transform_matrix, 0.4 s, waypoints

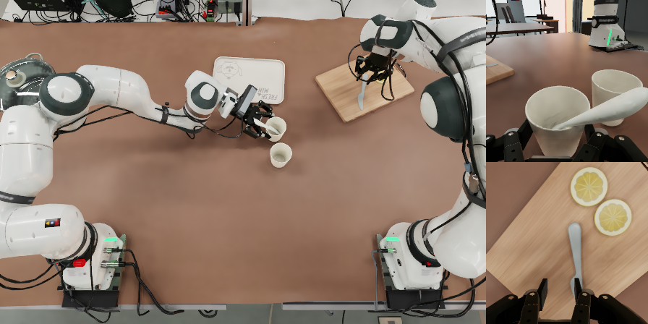R 610 -446 89, -1 10 -99, -35 -93 -9, 40. L 415 -90 52, -39 -84 -37, -91 42 0, 71. Camera -86 17 1037, 35 1 -94, 0 -100 -1
right matrix: 0.935 -0.355 -0.007 0.610 -0.352 -0.930 0.104 -0.446 -0.043 -0.095 -0.995 0.089; gripper: 0.040
left matrix: -0.155 -0.906 -0.395 0.415 -0.334 0.424 -0.842 -0.090 0.930 0.001 -0.369 0.052; gripper: 0.071

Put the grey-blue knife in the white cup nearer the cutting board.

right matrix: 0.968 -0.252 0.001 0.632 -0.252 -0.968 -0.001 -0.472 0.001 0.001 -1.000 0.076
left matrix: -0.159 -0.906 -0.392 0.415 -0.342 0.422 -0.839 -0.089 0.926 0.001 -0.377 0.050; gripper: 0.032
